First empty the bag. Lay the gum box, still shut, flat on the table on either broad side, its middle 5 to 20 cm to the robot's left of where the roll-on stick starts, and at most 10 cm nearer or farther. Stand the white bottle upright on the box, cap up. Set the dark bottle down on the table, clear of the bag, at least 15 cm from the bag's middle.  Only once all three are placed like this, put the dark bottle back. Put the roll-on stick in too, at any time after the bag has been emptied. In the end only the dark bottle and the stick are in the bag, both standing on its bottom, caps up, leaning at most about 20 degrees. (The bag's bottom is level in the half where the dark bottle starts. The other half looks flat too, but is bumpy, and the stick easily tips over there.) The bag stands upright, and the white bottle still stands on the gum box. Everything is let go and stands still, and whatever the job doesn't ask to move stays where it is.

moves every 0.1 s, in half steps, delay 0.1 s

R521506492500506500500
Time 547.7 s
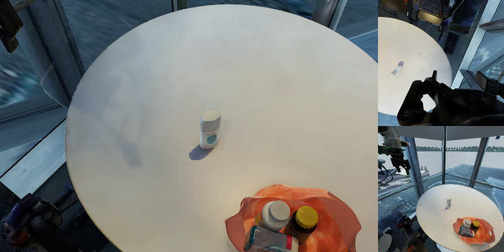C555 R418601366497600508405494530088e380535247

R544514486500514500500
R579526474498524500500
R596532470498530500500
R608536467498532502495
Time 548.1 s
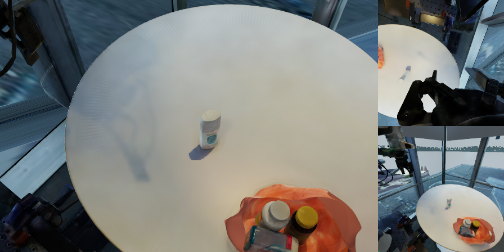C555 R429605362498600508410495543088e379535248

R612538467498534502495
R614538466498536500494
R614536466498534500500
R612536463498534502500
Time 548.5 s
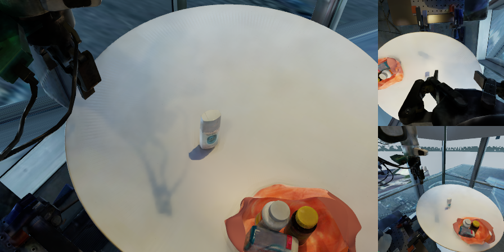C555 R453613355498600507424494565081e381532256

R614536466498534502500
R616536468496534500496
R614536466496536500500
R614536466498536500494
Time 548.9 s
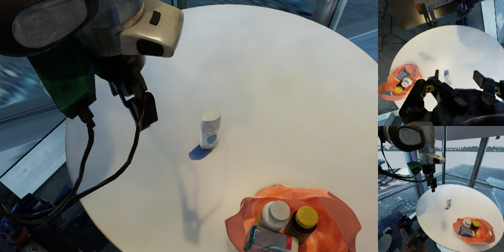C555 R477621347499600505444495583078e389528266

R616536464498534502500
R614536466498534502500
R616534468496534502500
R614534468498534500500
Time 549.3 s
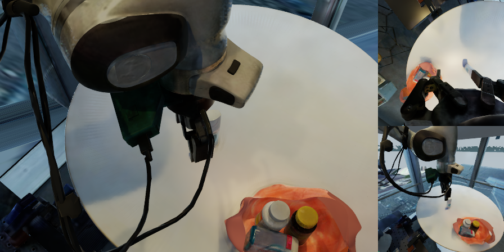C555 R502629339500600504468496595073e403526278

R614534466498536502500
R614536466498536502494
R616536468498534502494
R616536470498536502493
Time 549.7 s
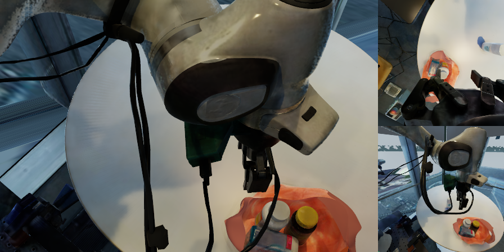C555 R526636331500600502495498600069e421529288

R616538466498536502500
R606544469498534502500
R595552474498534502500
R560552484498518502500
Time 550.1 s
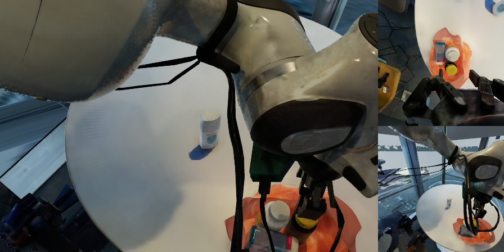C555 R549646324499600501522500598064e438537297

R533546491
R508522499
R504504500
hold
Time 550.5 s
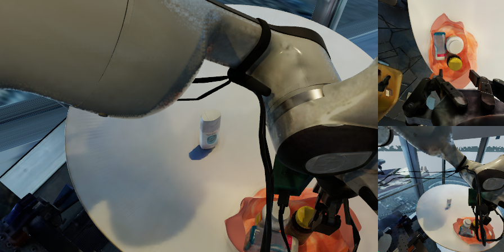C555 R556653322499600500527501596064e446543300

hold
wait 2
R500520504500496500500
R499542508500492500500
R503570510500492498500
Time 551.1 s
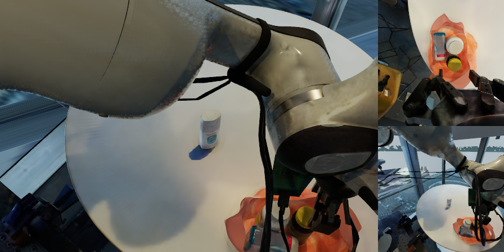C555 R555655323498600500525501597064e447544300

R505578509500494498500
R504564504
R504546500
R502520500502500500460
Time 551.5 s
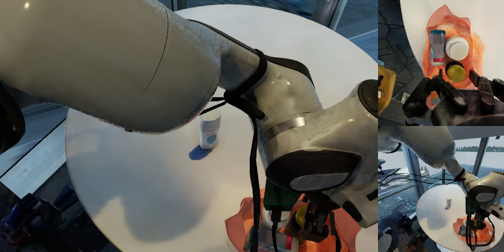C555 R555669324499600500521501598064e451548303

R502508500500500500460
R504500500500500500460
R502500500500500500460
R502502500500500500460
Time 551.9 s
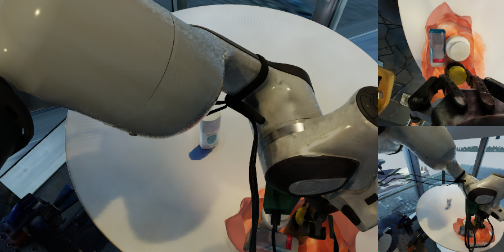C555 R555671324499600500521500598040e452549303

R502502500500500500461
R502502500500500500461
R500478500500500500461
R500454500
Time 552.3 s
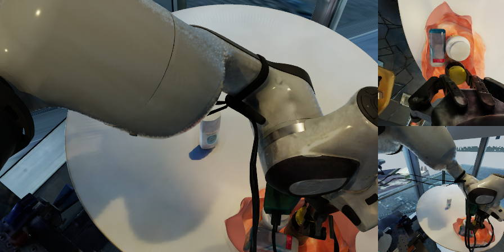C555 R556671324499600500521500598039e452549302

R498410500
R496386498
R493376507
R492380517
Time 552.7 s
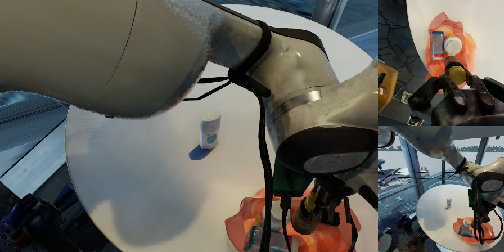C555 R556652324499600501521499598039e446544300

R484428561498496500490
R474472596498490500490
R470532616498490500490
R475552606498492498490
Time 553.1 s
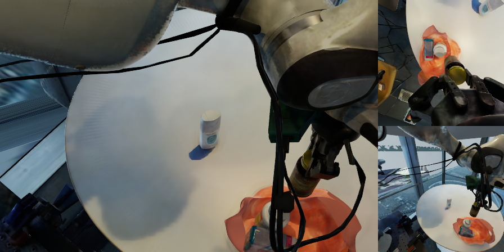C555 R551640340499600500516500599039e442541302

R480562598500492498490
R475560602500490500490
R478564600500490500490
R483572591500492498490
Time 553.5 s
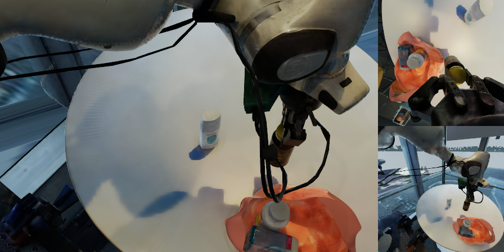C555 R545653362499600500508500600039e444546311

R490574559
R495568532
R501544508
R502530502
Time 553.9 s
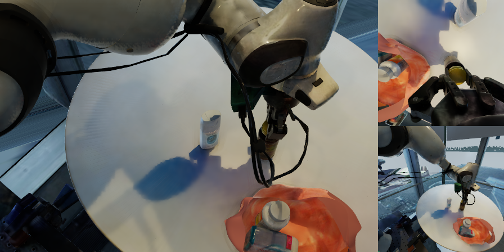C555 R543669373499600500506500600039e448553318

R500512502
R500506500
R500504500500500500521
R500504500500500500521
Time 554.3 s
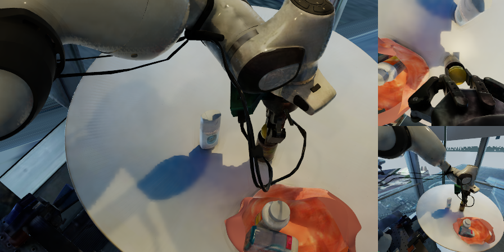C555 R543671373499600500506500600039e449554318

R500504500500500500521
R500500502500500500514
hold
hold
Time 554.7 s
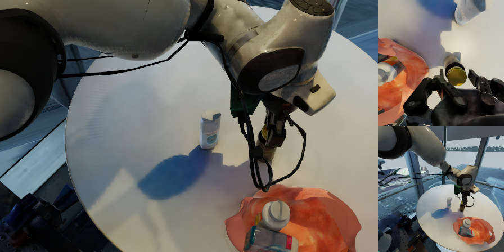C555 R543672373499600500506500600060e449554318

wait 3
R500478498
R500458498
R496428478
R490420457500498500500
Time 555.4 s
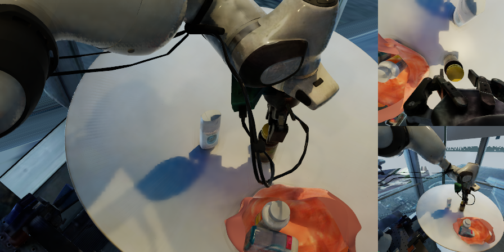C555 R543665373499600500506500600060e447552316

R480450418500494500500
R473484393500494500500
R474510381498494500500
R476508385500492498500
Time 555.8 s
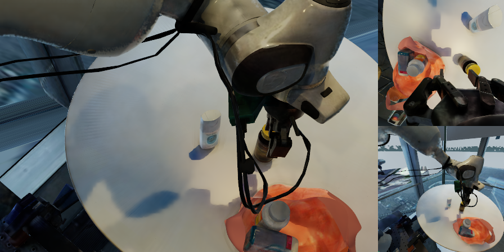C555 R539657355498600500503500600060e440542307

R475504389500492498500
R474506385500494498500
R477512393500494498495
R478516403500492498495
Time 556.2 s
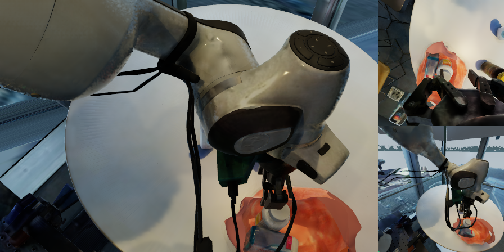C555 R534658330499600500498500600060e435536298

R485526432
R490532459
R499520488
R502508498
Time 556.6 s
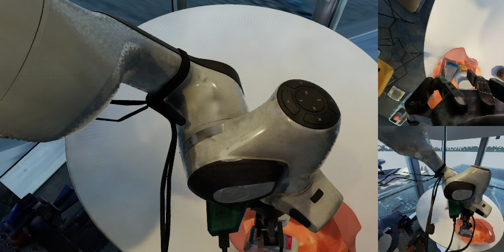C555 R530663318499600500496500600055e433534293

R504498500
hold
hold
hold
R502520500
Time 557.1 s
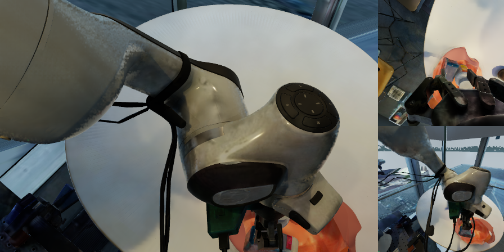C555 R531663317499600500495500600055e433534294

R502540502
R504554502
R504552502
R502540502
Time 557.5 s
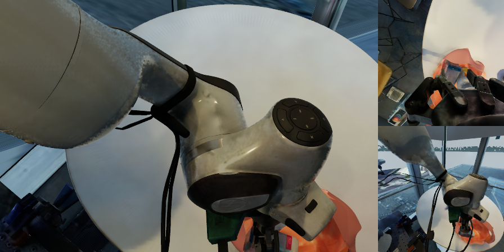C555 R531671318499600499495501600055e437537296

R502536500
R502536500
R502536502
R502520502500518500500
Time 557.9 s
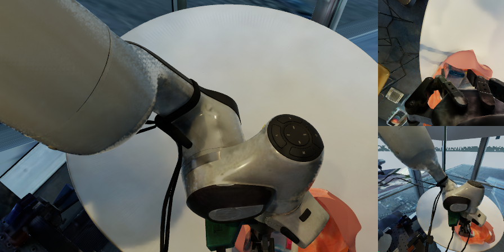C555 R531679317499600499495500600055e441539298

R504504502500534500500
R504496502500534500488
R500498502500530500488
R500502500500516500460
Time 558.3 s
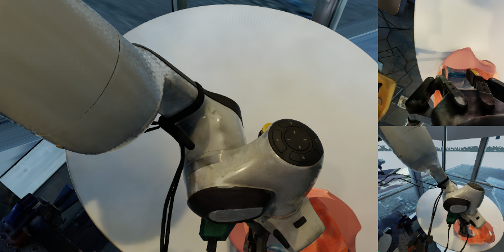C555 R531681318499600500517500598048e442540300

R500502500500504500460
R500502500500500500460
R500502500500500500463
R500502500500500500463
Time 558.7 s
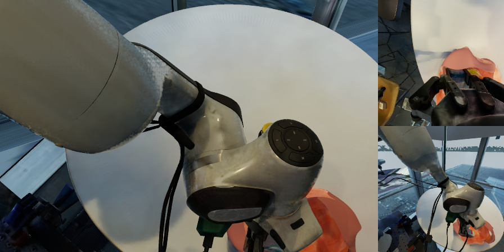C555 R531681318499600500522500598037e442540300

R500502500500500500464
R500480500
R502460500
R506428499
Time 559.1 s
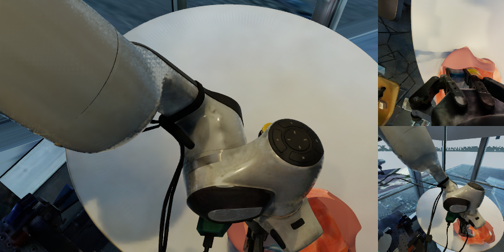C555 R531679318499600500522500598037e441540299

R508412497
R502396496
R496386500
R460392516508496501490
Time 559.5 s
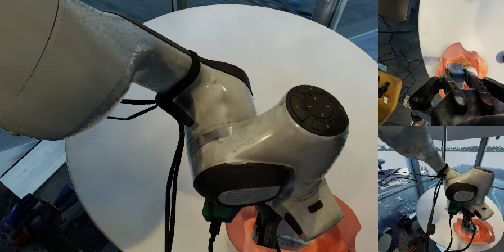C555 R533660318499600501521499598037e432534294

R431406527516492500490
R395462539530484499490
R383502546540480500490
R384534552542482500490
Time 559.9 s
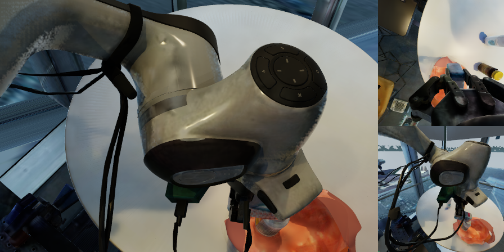C555 R516645325497599517513484598037e416528283

R394532557538482500490
R400528574538480500490
R407530579540480498490
R420532590542482498490
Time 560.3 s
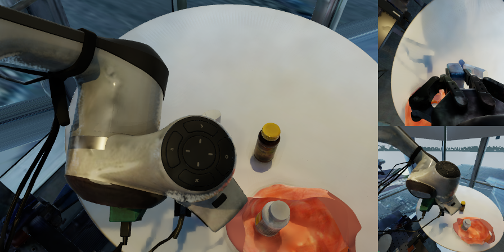C555 R493652338491590543499456590037e407526277

R429532599542482500490
R446532611540482500490
R456534616538482500490
R466534619538482500490
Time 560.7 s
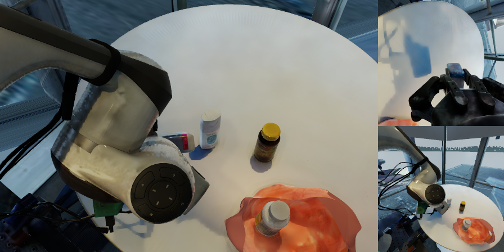C555 R478659359483573566488432572036e413527284

R470536620540482500490
R477556606534484500490
R480576592528486501490
R488578555516492502490
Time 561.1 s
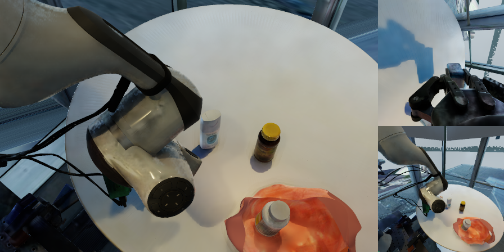C555 R470669382473554580480416550036e426535305

R499570528506498501490
R504540504
R499524506
R500512504
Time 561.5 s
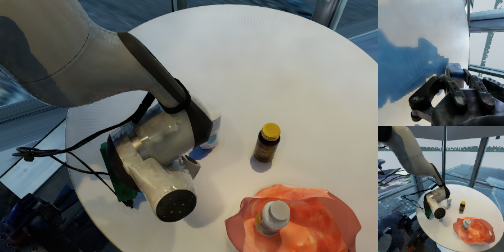C555 R469683387471550581479414546036e435544317

R500510502
R500508500498500500514
R500506500498500500510
R500506500498500500520
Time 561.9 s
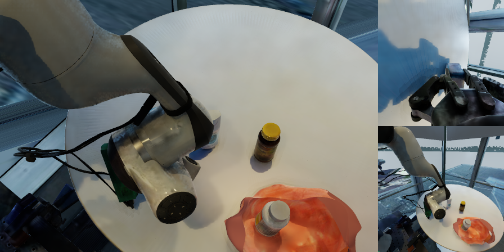C555 R470683387471550582479413545040e436545318

R498498502500500500513
R500496502502500500509
R500496500
hold
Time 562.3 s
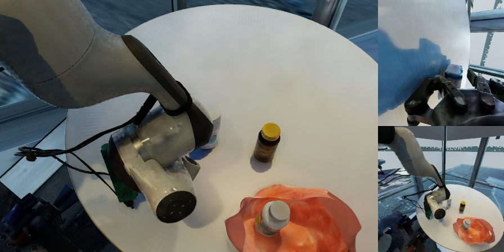C555 R469684387471550582479414546056e436545318

hold
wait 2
R505498486
R511498473
R516498463
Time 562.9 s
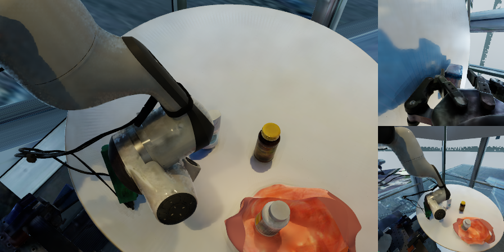C555 R470684386471550582479413545056e437545318

R516498465
R516490465
R518480460
R537456454490506503500
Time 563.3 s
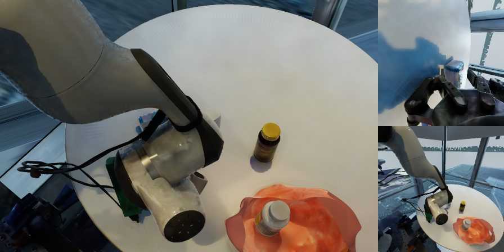C555 R474683379471550582479413545056e438544314

R555440453481510504500
R574442449467518505500
R583458440455526509500
R589472433453526509500
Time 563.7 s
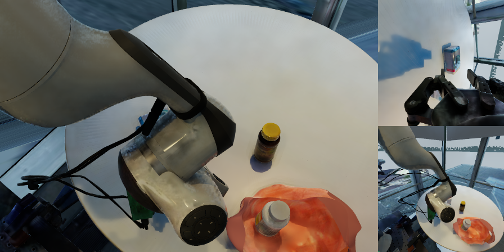C555 R487672367478562575488422561056e432537305

R593468437457524508500
R596470431457524510500
R594470431457524510500
R595466433457522510500
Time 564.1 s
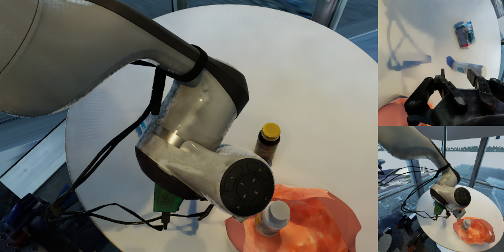C555 R508666353487582555507445584056e429534301

R594470431457524510500
R596472429455524509505
R596470431455524507505
R589476437453526509505
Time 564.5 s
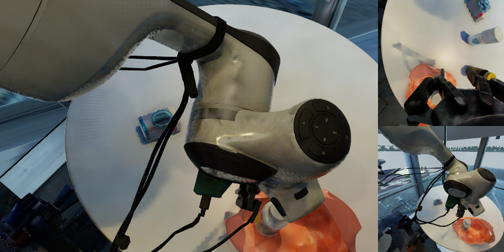C555 R528659339489595529525474593059e433537304

R582484442451528511500
R562502460469516507500
R545516474492504501500
R518514482
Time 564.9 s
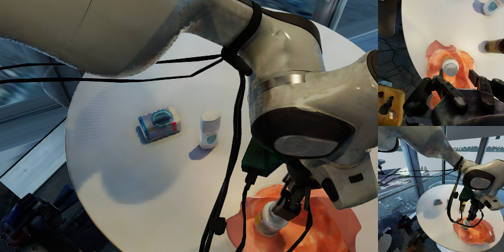C555 R543658328486599505540501592062e441545313

R507502495
R499496512
R499498506
R503498494
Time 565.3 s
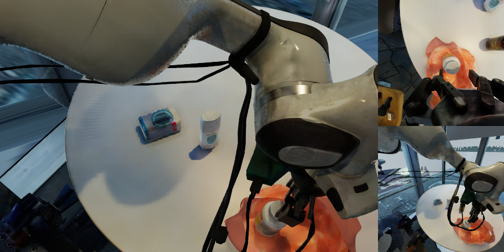C555 R544659328487599506540500592062e442546313

R500500496
hold
hold
hold
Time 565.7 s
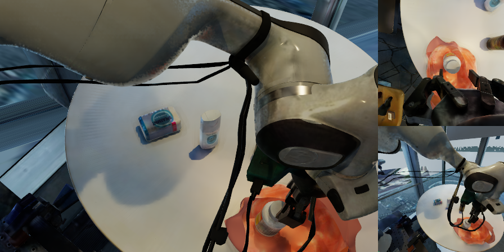C555 R544659327487599506540500592062e442546313

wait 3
R500516500
R498530502
R498548504
R498554504
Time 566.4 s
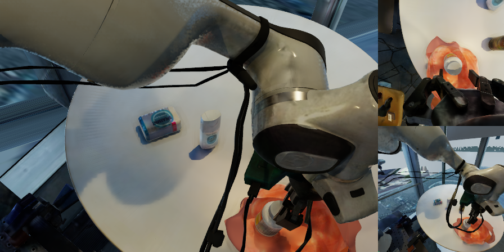C555 R544663327487599506540500592062e443547314

R498546504
R498536502
R500518502500498500460
R502508502500498500460
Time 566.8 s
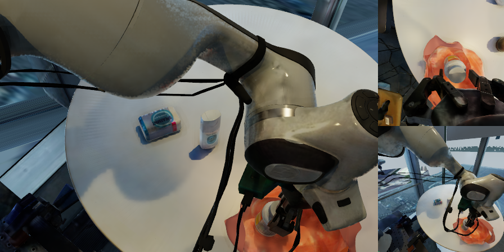C555 R543671327487599506540500592061e445550316

R504502502500500500460
R504500500500500500460
R502502500500500502460
R502502500500500502460
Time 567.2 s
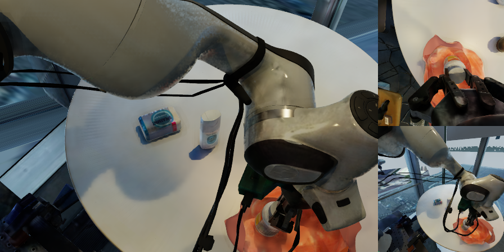C555 R543672327487599506540500592040e445550316

R502502500500500500460
hold
hold
hold
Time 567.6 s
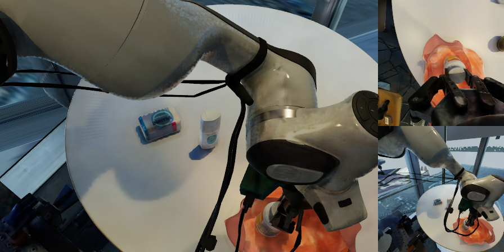C555 R543672327487599505540500592040e445550316

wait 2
R498474500
R498448500
R498404500
R498382498
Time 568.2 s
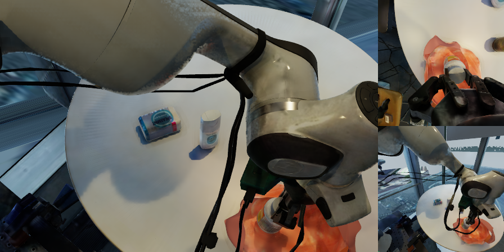C555 R543665328487599506539499592040e443547314

R479380508498496502490
R458390518498492500490
R419444542498482496490
R394490555499472494490
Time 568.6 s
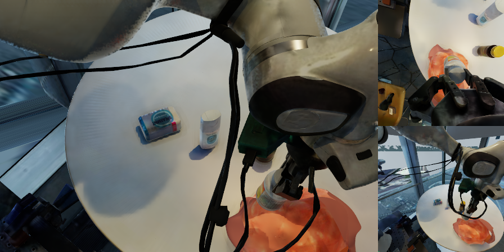C555 R537642332487599506534499594040e433538306

R385524563497470494490
R395518566499470492490
R402510570499470492490
R404512575499470492490
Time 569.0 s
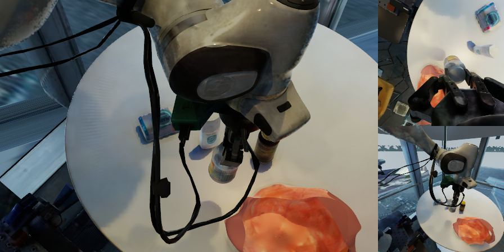C555 R513644346490599502511499599040e421530298

R411518585499472494490
R418518592501472494490
R426514597501472494490
R429512599499472492490
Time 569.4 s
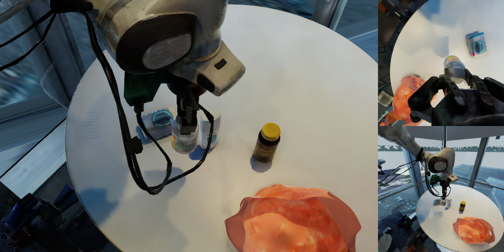C555 R494648365494600501487498599040e415529296

R438518598499470492490
R446526597499466492490
R465534569498480496490
R482536542
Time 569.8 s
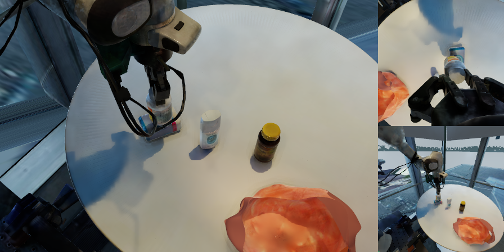C555 R479653386499600499465500594040e413530303

R499520514
R502504504
R504494500
R502496498
